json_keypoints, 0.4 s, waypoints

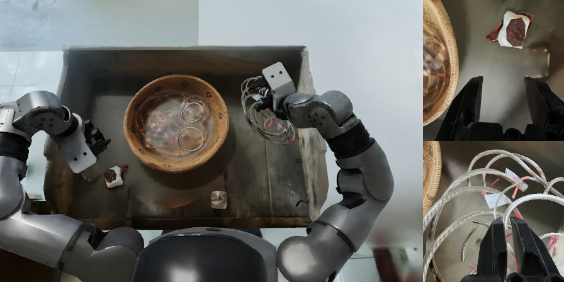R 373 -130 120, 55 22 -81, 49 -87 9, 7. L 219 279 128, -12 -8 -99, -56 83 0, 38. Camera 74 -1 665, 32 2 -95, 5 -100 0
{"right": {"points": [307.3, -156.9, 217.1, 366.6, -118.3, 119.2, 379.9, -141.8, 121.7]}, "left": {"points": [233.5, 287.9, 247.1, 203.1, 302.7, 128.4, 235.2, 254.9, 128.2]}}

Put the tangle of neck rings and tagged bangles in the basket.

{"right": {"points": [307.1, -154.5, 221.8, 370.6, -118.6, 126.0, 380.2, -136.1, 128.0]}, "left": {"points": [233.5, 288.8, 247.6, 203.1, 303.9, 128.9, 235.7, 255.1, 128.8]}}
